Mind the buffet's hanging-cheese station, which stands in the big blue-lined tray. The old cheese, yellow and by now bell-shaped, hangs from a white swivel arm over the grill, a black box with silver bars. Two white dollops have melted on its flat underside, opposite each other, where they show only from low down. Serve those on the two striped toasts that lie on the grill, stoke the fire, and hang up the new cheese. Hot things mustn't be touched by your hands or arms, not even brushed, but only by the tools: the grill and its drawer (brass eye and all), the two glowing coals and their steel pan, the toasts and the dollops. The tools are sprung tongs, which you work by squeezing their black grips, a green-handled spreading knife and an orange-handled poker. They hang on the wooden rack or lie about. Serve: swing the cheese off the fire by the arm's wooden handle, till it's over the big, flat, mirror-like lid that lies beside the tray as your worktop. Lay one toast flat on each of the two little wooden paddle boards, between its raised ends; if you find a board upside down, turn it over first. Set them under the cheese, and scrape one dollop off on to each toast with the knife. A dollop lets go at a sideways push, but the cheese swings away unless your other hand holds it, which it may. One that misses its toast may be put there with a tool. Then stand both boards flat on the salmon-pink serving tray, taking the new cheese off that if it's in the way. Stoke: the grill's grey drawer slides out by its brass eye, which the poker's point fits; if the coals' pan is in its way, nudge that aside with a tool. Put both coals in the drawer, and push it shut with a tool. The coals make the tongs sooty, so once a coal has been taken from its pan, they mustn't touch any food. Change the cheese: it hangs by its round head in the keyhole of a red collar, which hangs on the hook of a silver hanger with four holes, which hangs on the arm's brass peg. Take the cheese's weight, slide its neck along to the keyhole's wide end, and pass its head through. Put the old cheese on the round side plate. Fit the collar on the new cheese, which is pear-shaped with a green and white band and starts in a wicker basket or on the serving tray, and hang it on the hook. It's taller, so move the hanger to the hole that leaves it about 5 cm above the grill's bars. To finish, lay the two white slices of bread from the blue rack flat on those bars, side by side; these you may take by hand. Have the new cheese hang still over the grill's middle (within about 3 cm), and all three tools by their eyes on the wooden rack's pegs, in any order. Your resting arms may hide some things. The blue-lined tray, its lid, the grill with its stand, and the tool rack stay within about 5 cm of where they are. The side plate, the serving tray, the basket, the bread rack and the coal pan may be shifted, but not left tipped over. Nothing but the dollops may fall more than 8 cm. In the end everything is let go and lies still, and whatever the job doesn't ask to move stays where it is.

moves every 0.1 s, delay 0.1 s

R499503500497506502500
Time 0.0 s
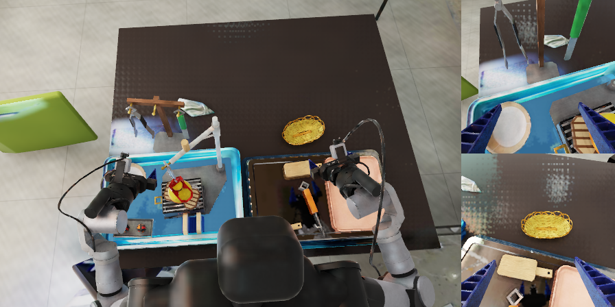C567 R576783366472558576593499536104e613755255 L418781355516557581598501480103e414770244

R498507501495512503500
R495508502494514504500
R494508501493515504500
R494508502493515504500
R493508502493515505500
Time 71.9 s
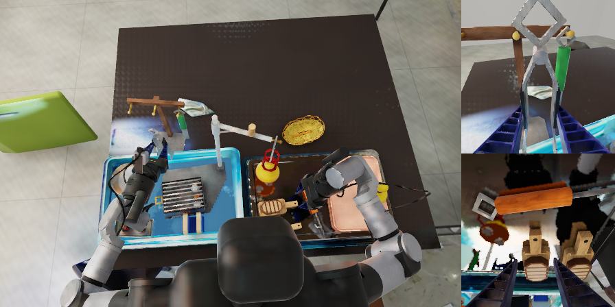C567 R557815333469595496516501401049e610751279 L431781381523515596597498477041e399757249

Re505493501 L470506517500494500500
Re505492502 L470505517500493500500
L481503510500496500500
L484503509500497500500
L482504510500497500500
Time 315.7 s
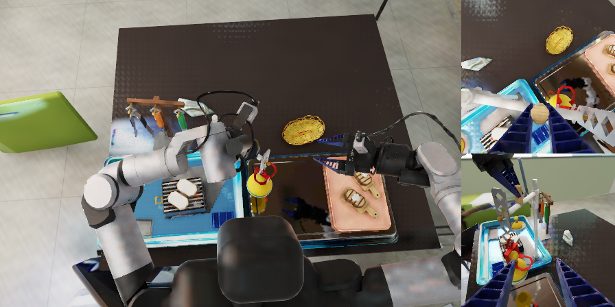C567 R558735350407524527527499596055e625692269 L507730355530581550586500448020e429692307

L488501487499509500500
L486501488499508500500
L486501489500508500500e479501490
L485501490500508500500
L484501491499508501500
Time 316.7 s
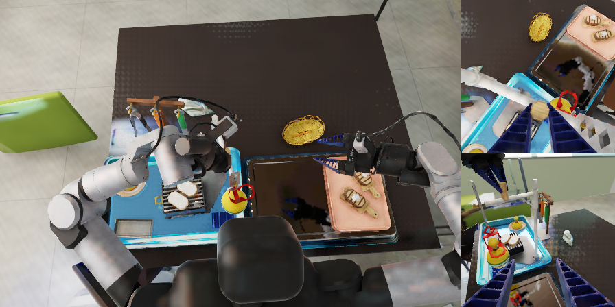C567 R558735350407524527527499596055e625692269 L493730345544582537564500423021e409695298

L481501498500507500500
L481501500500507500500
L481501501499507500500
L480501502499507500500
L479501504500507501500
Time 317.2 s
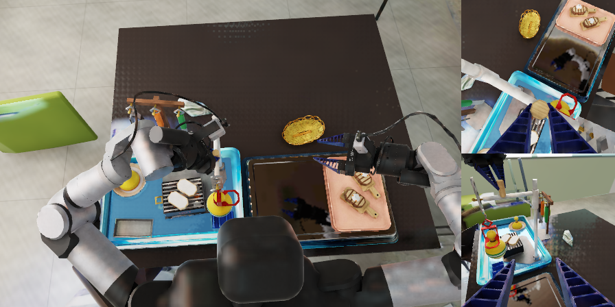C567 R558735350407524527527499596055e625692269 L486730344551581529550500413022e404698293

L479501505500506501500
L479501507499506500500
L479501509500506500500
L480501510500506500500
L480501510500506500500
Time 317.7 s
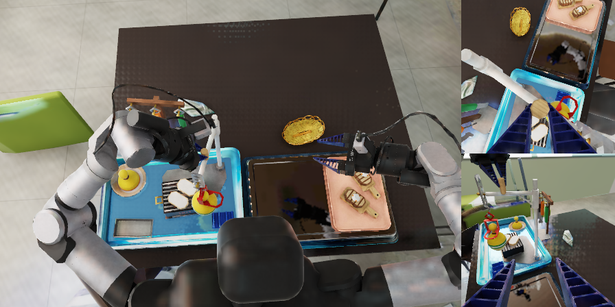C567 R558735350407524527527499596055e625692269 L477730346554582520535500406021e401700292

L482501511500506500500
L484501512500506500500
L486501512500505500500
L490501510
L493501508500502500500
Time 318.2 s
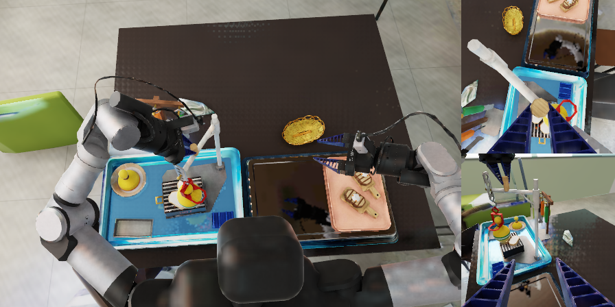C567 R558735350407524527527499596055e625692269 L471730349556582514524500403021e402701293

L493501508500503500500
L494501509500502500500e503494501
L496501507e501493499
L496501507500500500500
L495501508501501500500
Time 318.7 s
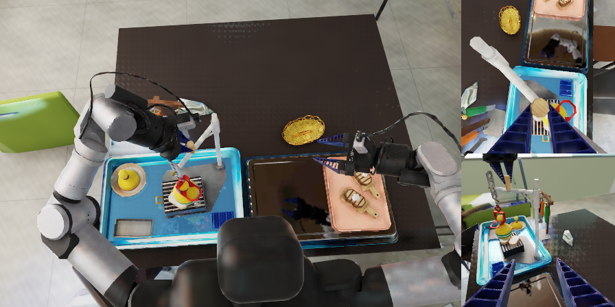C567 R558735350407524527527499596055e625692269 L468730351557582510518499402021e404700294

L495501507501501500500
L497501506
L497501506500501500500
L498501506
L499501505e500495499
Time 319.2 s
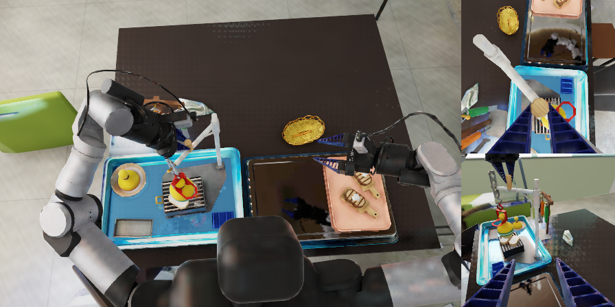C567 R558735350407524527527499596055e625692269 L467730352557582508515499401021e405699295

L500501504e499495497
L500501504
L500501504
L500501504
L500501504
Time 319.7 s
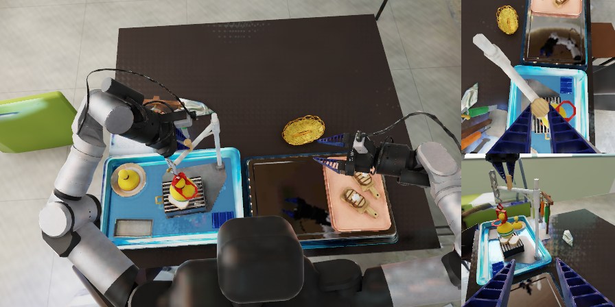C567 R558735350407524527527499596055e625692269 L467730352557582508514499401021e405698294

L500501504
L500501504
L500501504
L500501504
L498501504
L495501504
L493500504
L493500504
L495500503
L496500502
L497500501
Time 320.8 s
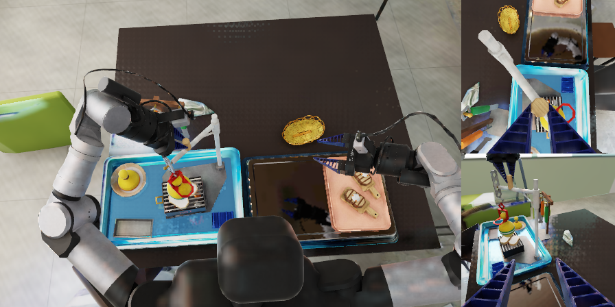C567 R558735350407524527527499596055e625692269 L465730353557582508515500401020e404698294

L497500501
L498500501
L498500500
L498500500
L498500500
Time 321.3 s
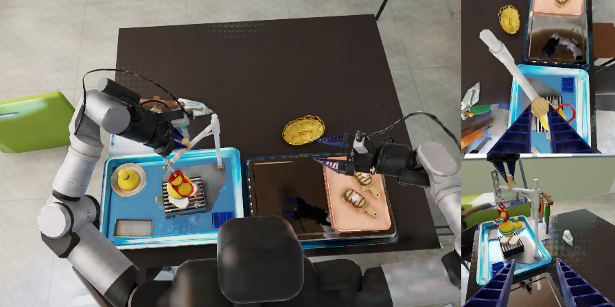C567 R558735350407524527527499596055e625692269 L465730353557582509515500401020e404698294

L498500500
L498500500
L498500500
L498500500500499501531
L498500500500499501531
L500500499500501500520
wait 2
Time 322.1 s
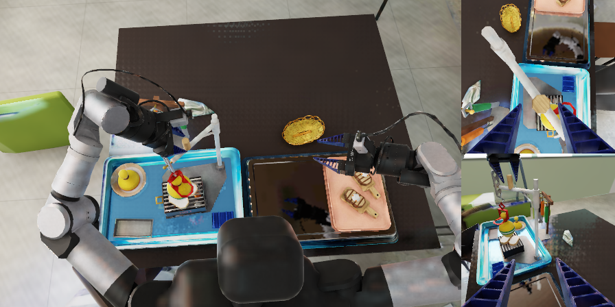C567 R558735350407524527527499596055e625692269 L464730353557582509516500401050e404697294

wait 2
L496490499
L490480498
L487472499
L485471499
L486471499
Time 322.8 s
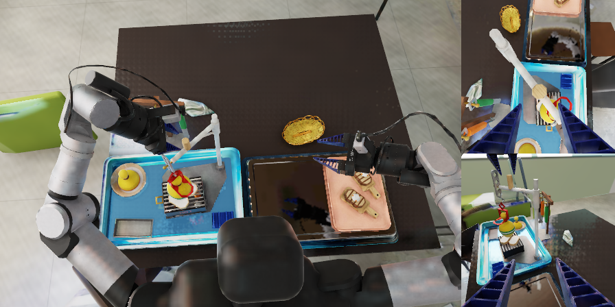C567 R558735350407524527527499596055e625692269 L459721352557582508515500401050e405694294

L488473498e505480496
L494485499e502486496
L496496501
hold
hold
